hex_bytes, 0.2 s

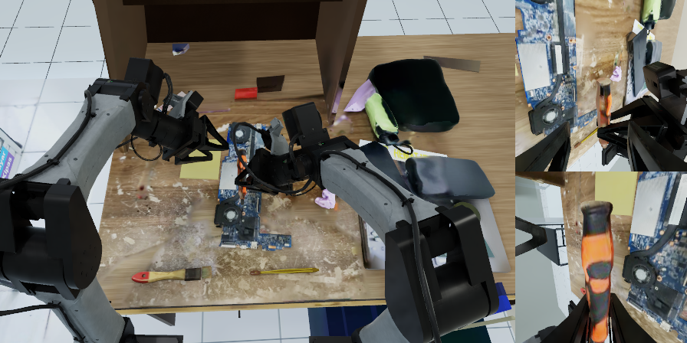R -20 656 337, -75 66 10, 66 75 4, 18. L -79 616 387, 73 68 6, 68 -73 1, 51. Camera 787, 1 88 48, 100 -1 0

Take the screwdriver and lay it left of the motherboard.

7FC7FE80B80380F7F3FFF8068027FF7FD8138117E2
